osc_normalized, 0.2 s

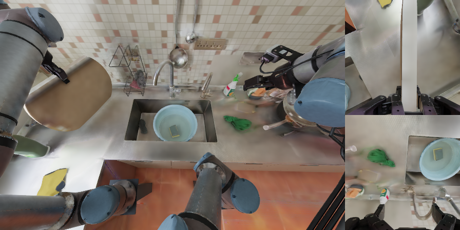R 376 -347 615, 47 2 -88, 1 100 2, 88. L 527 527 553, 4 9 -100, 50 86 10, 28. Camera 67 2 966, 49 -2 -87, -4 -100 0

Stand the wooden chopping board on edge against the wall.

[0.000, 0.000, 0.000, 0.000, 0.000, 0.000, -1.00, 0.158, 0.045, 0.008, -0.008, 0.001, -0.285, 0.99]
